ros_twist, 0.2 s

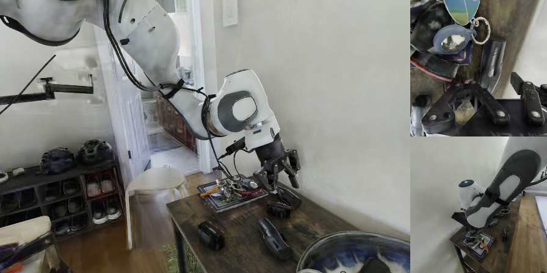R 731 53 34, 26 -26 -93, 96 6 26, 58. Camera 296 -387 404, 39 86 -32, 90 -44 -7

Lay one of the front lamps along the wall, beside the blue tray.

twist: {linear: {x: 0.000, y: 0.000, z: 0.000}, angular: {x: 0.00, y: 0.00, z: 0.00}}
gripper: {position: 0.058}
